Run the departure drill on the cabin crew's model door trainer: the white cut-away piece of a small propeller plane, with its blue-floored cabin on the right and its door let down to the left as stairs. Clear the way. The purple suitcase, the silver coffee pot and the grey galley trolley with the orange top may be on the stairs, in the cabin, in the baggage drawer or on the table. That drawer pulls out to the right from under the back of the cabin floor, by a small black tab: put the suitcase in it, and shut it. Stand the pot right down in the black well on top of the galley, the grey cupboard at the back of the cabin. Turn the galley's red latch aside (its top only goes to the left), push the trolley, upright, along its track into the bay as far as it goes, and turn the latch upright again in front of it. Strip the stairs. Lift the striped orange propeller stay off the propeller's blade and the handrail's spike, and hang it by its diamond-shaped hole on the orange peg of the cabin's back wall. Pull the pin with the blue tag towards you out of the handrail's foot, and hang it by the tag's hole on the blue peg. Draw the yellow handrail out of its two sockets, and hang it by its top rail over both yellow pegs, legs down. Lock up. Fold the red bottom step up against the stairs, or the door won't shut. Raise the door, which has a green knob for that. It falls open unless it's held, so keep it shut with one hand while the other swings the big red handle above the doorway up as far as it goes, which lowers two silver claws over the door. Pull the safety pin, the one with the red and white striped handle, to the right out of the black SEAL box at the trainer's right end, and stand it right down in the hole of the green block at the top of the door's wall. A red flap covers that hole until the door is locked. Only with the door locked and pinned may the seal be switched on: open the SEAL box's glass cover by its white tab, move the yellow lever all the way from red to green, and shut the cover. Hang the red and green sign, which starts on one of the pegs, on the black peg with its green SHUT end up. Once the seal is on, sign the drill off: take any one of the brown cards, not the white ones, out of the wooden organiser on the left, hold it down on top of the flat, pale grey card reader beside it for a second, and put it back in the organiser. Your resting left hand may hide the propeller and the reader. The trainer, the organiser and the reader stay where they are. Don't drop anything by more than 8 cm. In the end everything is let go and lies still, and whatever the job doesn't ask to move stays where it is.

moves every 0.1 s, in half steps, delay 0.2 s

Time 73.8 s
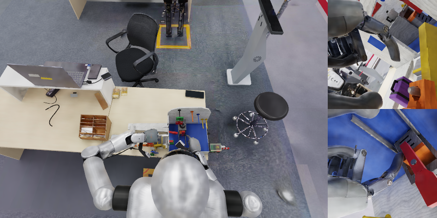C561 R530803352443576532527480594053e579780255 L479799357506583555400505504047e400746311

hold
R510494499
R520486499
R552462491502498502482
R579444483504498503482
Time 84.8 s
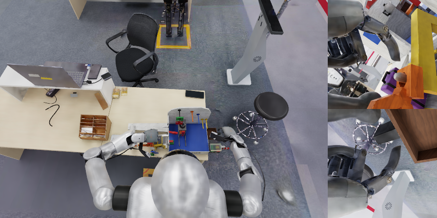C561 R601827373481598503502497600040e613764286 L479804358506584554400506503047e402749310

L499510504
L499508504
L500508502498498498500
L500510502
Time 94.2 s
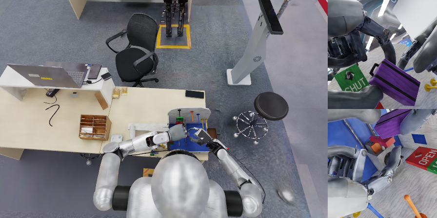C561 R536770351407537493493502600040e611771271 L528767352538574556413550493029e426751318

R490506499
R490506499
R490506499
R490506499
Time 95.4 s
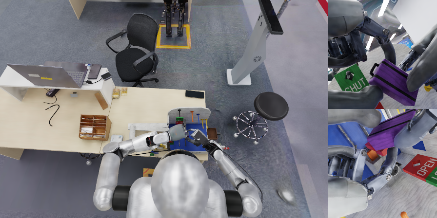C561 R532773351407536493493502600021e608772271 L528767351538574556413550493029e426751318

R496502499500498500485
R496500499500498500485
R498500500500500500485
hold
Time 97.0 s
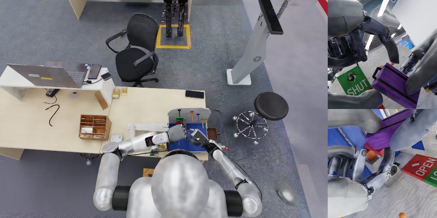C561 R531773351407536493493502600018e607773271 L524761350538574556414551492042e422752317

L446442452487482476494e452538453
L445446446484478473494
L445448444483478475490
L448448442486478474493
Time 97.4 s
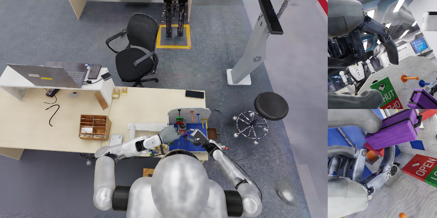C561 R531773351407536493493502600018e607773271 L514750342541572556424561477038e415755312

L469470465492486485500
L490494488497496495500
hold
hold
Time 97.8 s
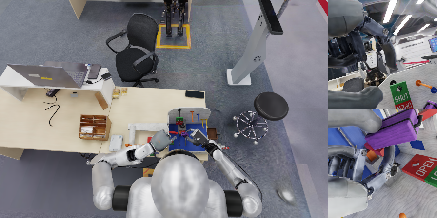C561 R531773351407536493493502600018e607773271 L508743334544571556434567466031e410760305

hold
L495504507498496500500e499504494
L480516527494486501500e501518480
L457538550485470504500e502534456
L430564567477456507500e503546434
L399590571470444510500e502552413
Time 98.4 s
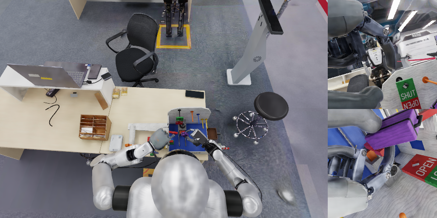C561 R531773351407536493493502600018e607773271 L503746340537574557438565457031e410763300

L370618561464436515500e502550397
L347640539459434518500e502544387
L333652509455436522500e502534383
L333650479454442526500e501522389
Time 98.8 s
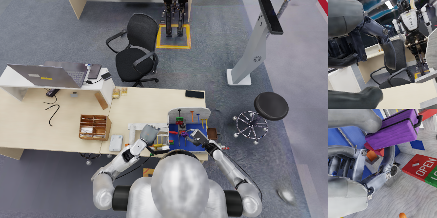C561 R531773351407536493493502600018e607773271 L478768353505588548459545421031e410771282

L349632457458450524500e501512403
L380602451467462520500e501504423
L425562461478476513500e500502454
L470524482489490505500e503500482
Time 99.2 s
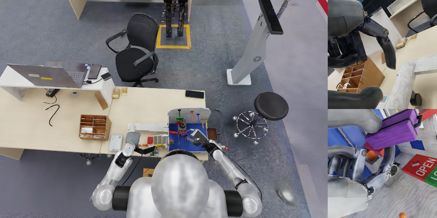C561 R531773351407536493493502600018e607773271 L447794347477596518487515402031e410775265

L495506495
hold
hold
hold
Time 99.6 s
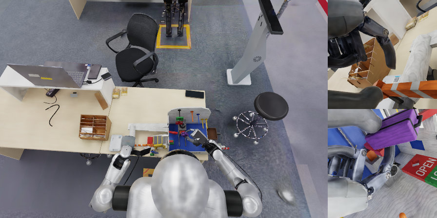C561 R531773351407536493493502600018e609772271 L443797345474596512491510401031e410775260

R519516507503500490490e512496502
R572552520511502463490e538482499
R646592537516504432490e571466496
R710608546515506409490e592450495
R743598538507506404490e594440493
R731568524501506417490e580440491
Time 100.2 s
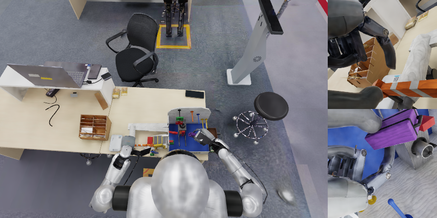C561 R562791357436577500494495600018e619766270 L443797345474596512491510401031e411775260

R662534513499504447490e553458493
R572512504499502478490e523480497
R518502503
hold
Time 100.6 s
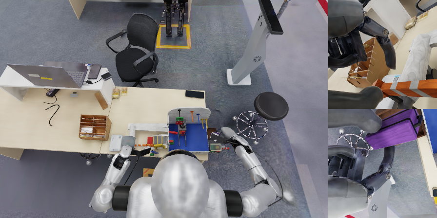C561 R588798360463593501495497600018e629759269 L443797345474596512491510401030e411775260

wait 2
R503510506499502496490e495504505
R505534523500506484490e479514519
R502560543502508472490e459524537
R492570553503508464490e441530548
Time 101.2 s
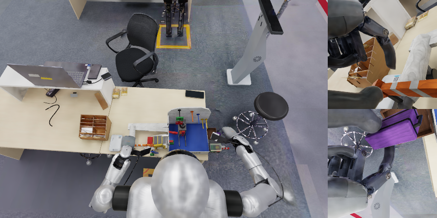C561 R590801362470595502497497600018e627760271 L443797345474596512491510401030e411775260

R482562556503506462490e436526554
R475546549504502468490e441520548
R477524535505500480490e459510533
R486506516503500494490e482504516
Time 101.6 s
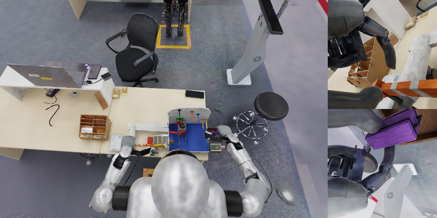C561 R590815371497600504500496600018e618764278 L443797345474596512491510401030e411775260

R493500505
hold
hold
hold
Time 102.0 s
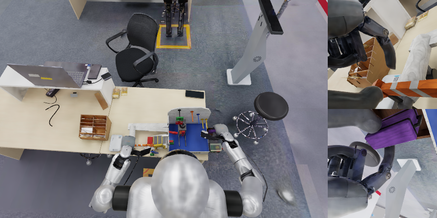C561 R588816373500600505500495600018e614765281 L443797345474596512491510401030e411775260

hold
R500502502
R500506502
R500510500
R500510500
R498510500
R498510500
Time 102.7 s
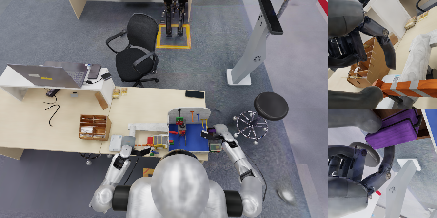C561 R588818373500600506500494600018e614766282 L443797345474596512491510401030e411775260

R498510500
R500510498
R498510498
R498510500
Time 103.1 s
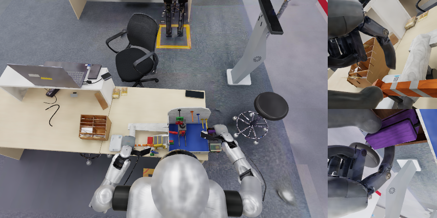C561 R588819373500600506500494600018e613766282 L443797345474596512491510401030e411775260

R498512500
R498510500
R498510498
R498510500
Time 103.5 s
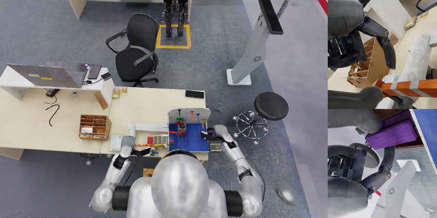C561 R588821373500600506500494600018e612766282 L443797345474596512491510401030e411775260

R500512500
R498510500
R500500500
R500500500
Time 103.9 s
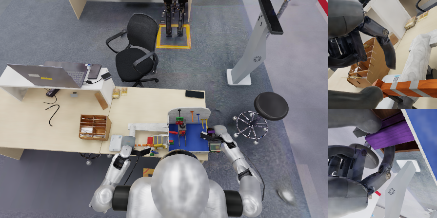C561 R588822374500600506500494600018e611766283 L443797345474596512491510401030e411775260

hold
hold
hold
hold
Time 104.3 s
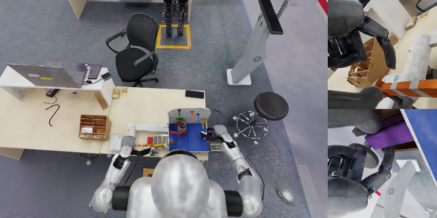C561 R588822374500600506500494600018e611766283 L443797345474596512491510401030e411775260

R500502500500500500520
R500500500502500500520
R500500498500500500515
hold
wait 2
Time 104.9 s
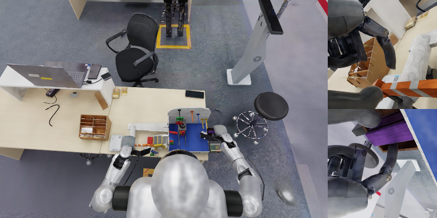C561 R588822374500600506500494600030e612766283 L443797345474596512491510401030e411775260

hold
R518470499
R538438499
R560436506502502498484
R567450509502502498483
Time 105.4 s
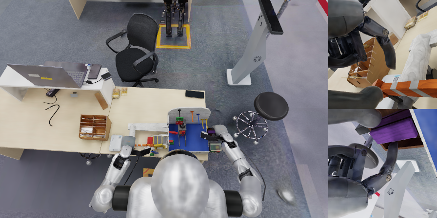C561 R590817374499600506500494600030e615765282 L443797345474596512491510401030e411775260

R567448511500500500476
R567436515502500498486
R543456512
R517482506
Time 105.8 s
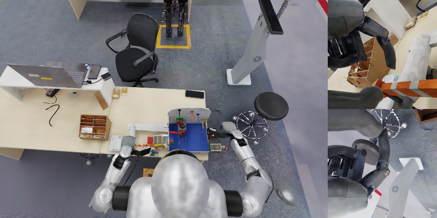C561 R604805375500600506500494600000e622760281 L443797345474596512491510401030e411775260

hold
hold
R501502504500500502500e497500504
R509516511499506504500e488506510
R516534518501512508500e476512515
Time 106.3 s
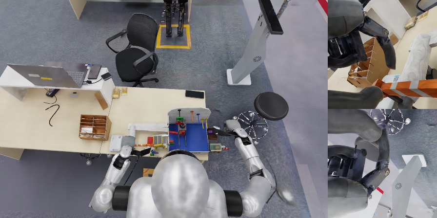C561 R605804376500600506500494600000e623759282 L443797345474596512491510401030e411775260

R516550518501514510500e463516521
R514564514498516512500e456518524
R505572507496514514500e452518526
R496574497496512512500e452516526
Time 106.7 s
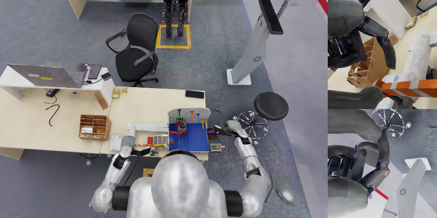C561 R611816379494600506512494599000e617761285 L443797345474596512491510401030e411775260

R489568490495510509500e455512522
R486556488495508507500e463510517
R485534494497504506500e476506513
R488512498e489502507
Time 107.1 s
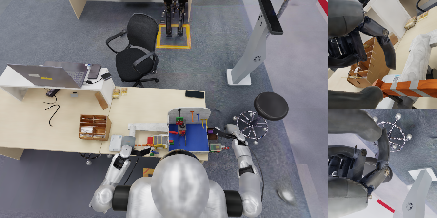C561 R610829377489599504519499598000e611764288 L443797345474596512491510401030e411775260

R495500503
hold
hold
hold
